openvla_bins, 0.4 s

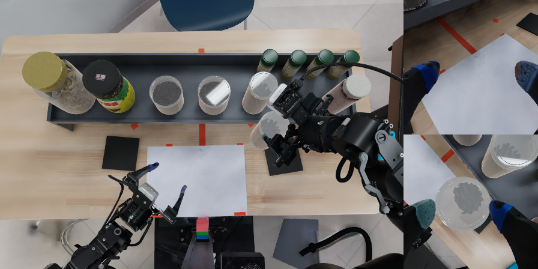R 153 -19 579, -37 -13 92, 65 -75 15, 61. L -80 106 719, 60 -66 45, 78 61 -15, 85. Camera 848, -1 -20 -98

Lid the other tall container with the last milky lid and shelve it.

165 105 129 126 131 142 125 105 128 121 117 116 113 231
